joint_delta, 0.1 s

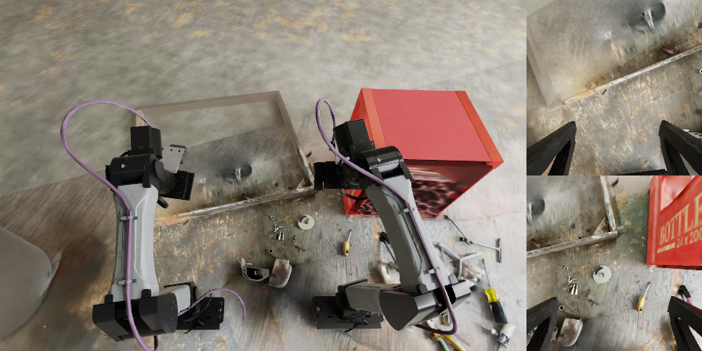R joints 15 75 91 -79 7 13, 277 -177 309, 47 -1 -88, 0 -100 1, 90. L joints 8 72 86 -79 5 15, 262 249 293, 43 -4 -90, -14 -99 -2, 68. Camera -135 32 929, 56 -2 -83, -1 -100 2

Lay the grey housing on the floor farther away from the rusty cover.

L371437402500474572499
